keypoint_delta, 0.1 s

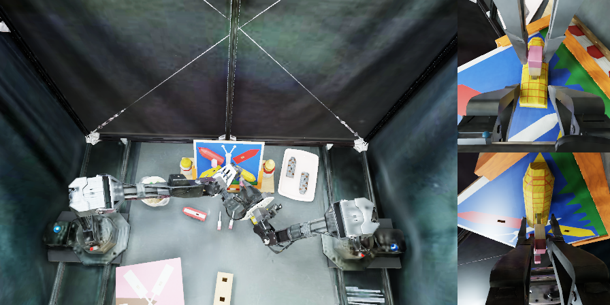R 82 1085 393, -38 11 92, -58 74 -33, 12. L 63 1089 438, 62 63 47, -53 78 -34, 32. Camera 1244, 2 90 43, 100 -3 0

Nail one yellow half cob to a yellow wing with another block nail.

R502503508496510497510492505 L500500500517475511483524489
